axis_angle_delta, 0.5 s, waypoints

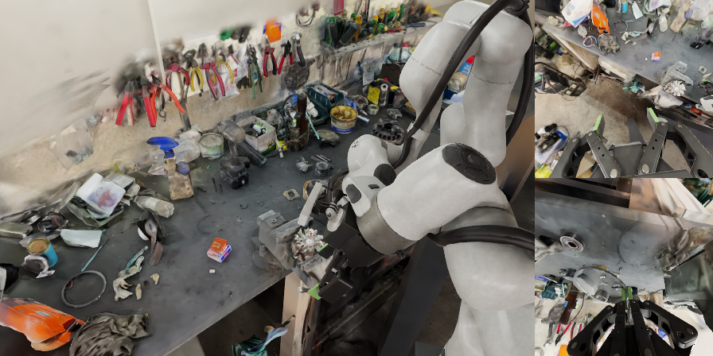R 414 -142 107, 52 -41 -75, 40 89 -20, 6. L 346 356 397, 48 -2 -88, -2 -100 2, 88. Camera 324 808 997, 20 -74 -64, -96 -27 1

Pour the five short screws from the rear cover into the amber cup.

right position: 4.1 -4.7 2.9; rotation: 0.43 -0.31 -0.85 18.2; gripper: 0.0
left gripper: 8.8
